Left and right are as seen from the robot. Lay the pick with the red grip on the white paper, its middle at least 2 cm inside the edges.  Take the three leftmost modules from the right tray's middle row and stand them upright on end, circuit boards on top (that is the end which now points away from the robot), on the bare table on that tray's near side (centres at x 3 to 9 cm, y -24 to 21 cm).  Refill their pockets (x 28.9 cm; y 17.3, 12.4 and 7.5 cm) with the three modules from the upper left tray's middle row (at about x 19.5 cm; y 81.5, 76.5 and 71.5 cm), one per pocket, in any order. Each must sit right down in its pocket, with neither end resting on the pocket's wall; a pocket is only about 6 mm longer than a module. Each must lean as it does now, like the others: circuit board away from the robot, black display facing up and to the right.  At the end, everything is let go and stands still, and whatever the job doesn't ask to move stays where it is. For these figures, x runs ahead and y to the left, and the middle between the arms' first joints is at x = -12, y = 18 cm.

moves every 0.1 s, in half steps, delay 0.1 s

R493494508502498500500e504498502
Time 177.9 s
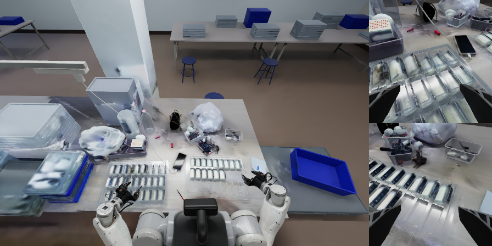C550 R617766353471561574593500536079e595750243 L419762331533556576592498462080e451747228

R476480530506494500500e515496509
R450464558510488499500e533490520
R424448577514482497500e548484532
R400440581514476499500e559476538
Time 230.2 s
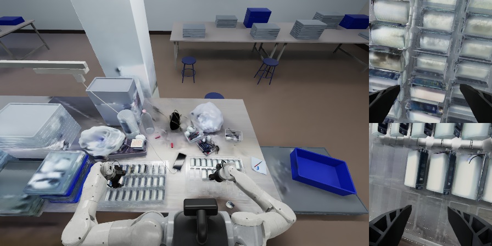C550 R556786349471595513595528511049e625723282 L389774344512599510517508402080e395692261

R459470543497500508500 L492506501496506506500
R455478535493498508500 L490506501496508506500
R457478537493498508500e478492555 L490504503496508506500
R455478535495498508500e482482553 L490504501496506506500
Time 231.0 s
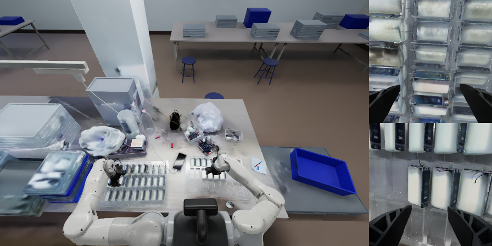C550 R552786357476597501597524502049e618721298 L386775345506600505508504400080e395689266

R462482523499496508500e491472535 L494504500498504504500
R468474530502496506500 L494504502496504504500
R464472529501498508500 L494502502
R458478521499498510500 L496502500498502502500
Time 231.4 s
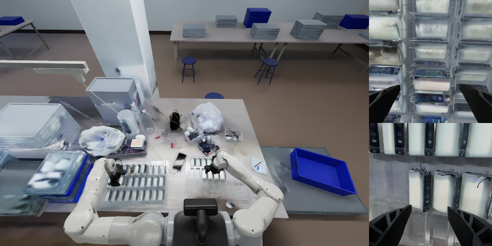C550 R551786359477597497597523499049e617717303 L385775345504600503505503400080e395688268

R461480519499496510500e488486525 L496504498498502502500
R461480517501496510500e488482525 L496504500498504502500
R464476523503496508500 L496502500
R462478521501496510500 L496502500498502502500
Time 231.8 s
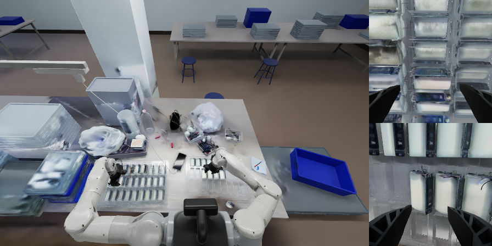C550 R550787360477597494597523497049e616715306 L384776345503600502503502400080e395688269

R459482517499496510500 L496502500498502504500
R459482517501496510500 L496502500
R459480517501496510500 L496504498498502502500
R461480515499496510500 L496504500498504502500
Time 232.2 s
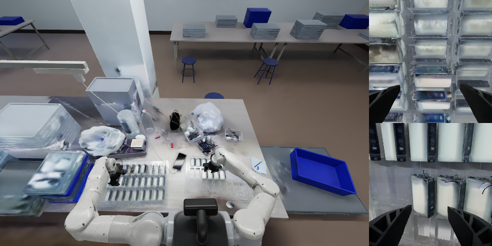C550 R549786362478597492597522495049e613715309 L383776346502600501502501400080e395687270

R461480517499496510500 L496502500
R459482517501494508500 L496502500498502502500
R461482515503494510500 L496502500
R461480511503494510500
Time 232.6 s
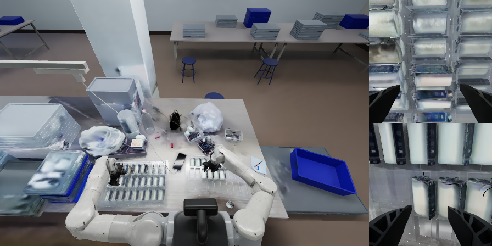C550 R549786363479597490598521494049e611715311 L383776346501600500500500400080e396687271

R463480509503496510500 L498502498
R463482509503496510500
R463482509503494512500
R465482510505494510500
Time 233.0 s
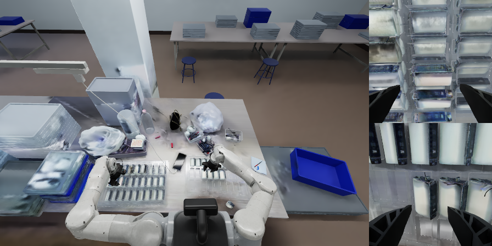C550 R547786363478597489597522494049e611715312 L383776346500600500500500400080e396687271

R477488506504496506500
R486492503
R490496501
R496496502
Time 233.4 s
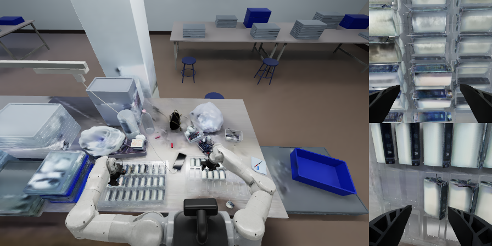C550 R544784364475596490597525497049e610715312 L383776346500600500500500400080e396687271

hold
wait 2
R500520500
R498536500
R498540494
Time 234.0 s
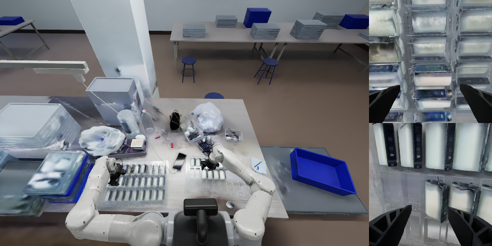C550 R544786365474596491597526497049e610716312 L383776346500600500500500400080e396687271

R498526494
R500522494
R500522496
R498522496
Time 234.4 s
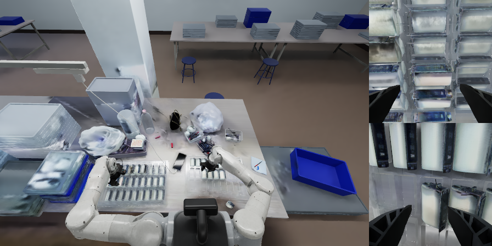C550 R544791365474596491597526497049e609718312 L383776346500600500500500400080e396687271

R498514496
R498512496
R500514496
R500514496
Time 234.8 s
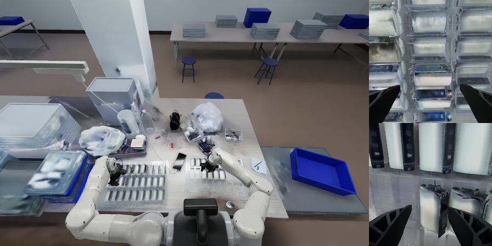C550 R544793365474596491597526497049e608719312 L383776346500600500500500400080e396687271

R500512496
R500512496
R500512496
R500512496
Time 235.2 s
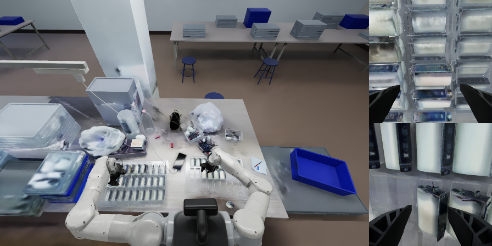C550 R544795365474596491597525497049e608720311 L383776346500600500500500400080e396687271

R500510496
R500506496
R498504496
R500504498
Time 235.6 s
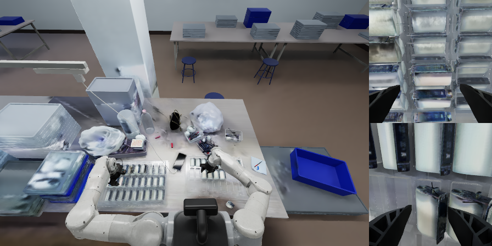C550 R544796365474596491597525497049e607720311 L383776346500600500500500400080e396687271

R500504498
R500504498
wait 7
R496500498
R492498497
R488494499
R486490499
R486486499
R484484499
